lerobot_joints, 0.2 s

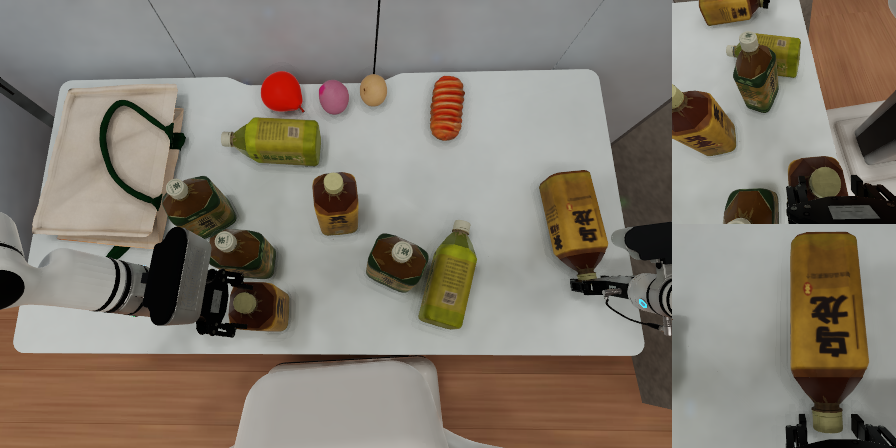R joints 2 58 54 91 70 -43 -174, 249 -436 46, 21 2 -98, 9 -100 0, 51. L joints -16 -73 97 120 -92 -90 47, 201 162 203, -5 -46 -89, -99 10 0, 53. Camera 155 -6 848, 25 4 -97, -1 -100 -4
{"right_j1.pos": 1.7, "right_j2.pos": 58.2, "right_j3.pos": 53.9, "right_j4.pos": 91.1, "right_j5.pos": 70.0, "right_j6.pos": -43.0, "right_j7.pos": -173.5, "right_grip.pos": 81, "left_j1.pos": -16.0, "left_j2.pos": -72.8, "left_j3.pos": 96.8, "left_j4.pos": 120.1, "left_j5.pos": -91.6, "left_j6.pos": -89.9, "left_j7.pos": 46.8, "left_grip.pos": 83}

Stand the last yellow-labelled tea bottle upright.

{"right_j1.pos": 2.8, "right_j2.pos": 60.5, "right_j3.pos": 53.0, "right_j4.pos": 88.9, "right_j5.pos": 68.9, "right_j6.pos": -42.4, "right_j7.pos": -173.7, "right_grip.pos": 15, "left_j1.pos": -16.0, "left_j2.pos": -72.8, "left_j3.pos": 96.8, "left_j4.pos": 120.1, "left_j5.pos": -91.6, "left_j6.pos": -89.9, "left_j7.pos": 46.8, "left_grip.pos": 85}
